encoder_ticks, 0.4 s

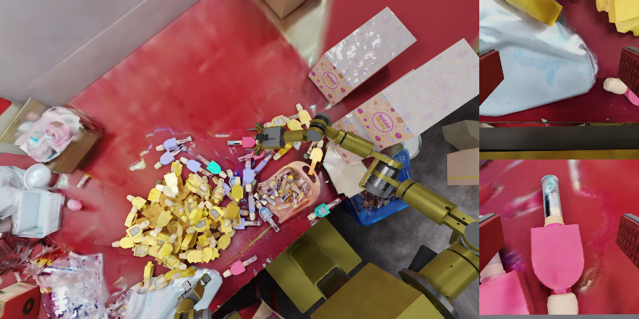R joints -42 90 -124 40 -131 43 -36, 744 -124 63, 50 51 -70, 71 -70 0, 81. L joints -121 -83 108 -117 -24 143 -33, 406 441 127, 0 1 -100, 2 -100 -1, 83. Camera 603 42 1304, 8 -6 -100, -64 -77 0
1574,3077,633,2504,560,2541,1643,81,670,1104,3272,719,1771,3677,1677,83

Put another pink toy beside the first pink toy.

1581,3112,664,2412,588,2495,1559,83,670,1104,3272,719,1771,3677,1677,83
